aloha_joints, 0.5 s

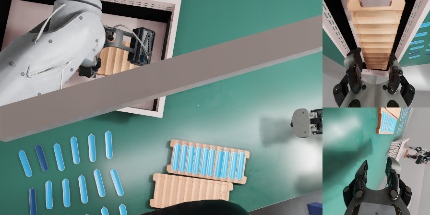R joints -75 -13 40 -80 -142 28 -53, 272 -334 76, 13 80 -59, 10 58 81, 52. L joints 1 -80 13 -59 39 -53 -48, 501 52 144, 8 -3 -100, -92 37 -9, 73. Camera 205 -17 1186, 15 -4 -99, -23 -97 0
[0.015, -1.403, 0.231, -1.036, 0.677, -0.930, -0.836, 0.60, -1.305, -0.228, 0.700, -1.394, -2.474, 0.496, -0.926, 0.43]

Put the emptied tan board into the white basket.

[-0.040, -1.408, 0.327, -1.001, 0.689, -0.928, -0.719, 0.48, -1.305, -0.228, 0.700, -1.394, -2.474, 0.496, -0.926, 0.43]
